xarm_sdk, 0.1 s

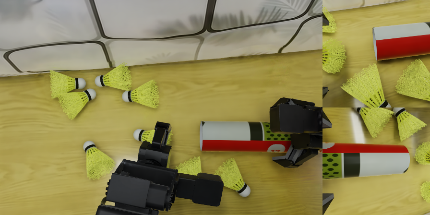R 317 -229 63, 14 41 -90, 99 -13 10, 94. L 315 7 63, 50 -22 -84, -81 23 -54, 88. Camera 152 27 844, 31 -4 -95, -11 -99 0
right.set_servo_cartesian([317.1, -228.8, 63.1, 173.9, -25.1, 85.2])
right.set_gripper_position(750)
left.set_servo_cartesian([315.5, 7.3, 62.8, -147.2, -3.7, -108.3])
left.set_gripper_position(705)

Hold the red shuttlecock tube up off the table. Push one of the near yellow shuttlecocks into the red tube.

right.set_servo_cartesian([318.7, -225.2, 57.3, 173.8, -25.3, 85.2])
right.set_gripper_position(752)
left.set_servo_cartesian([319.1, 6.9, 58.1, -147.2, -3.7, -108.2])
left.set_gripper_position(698)
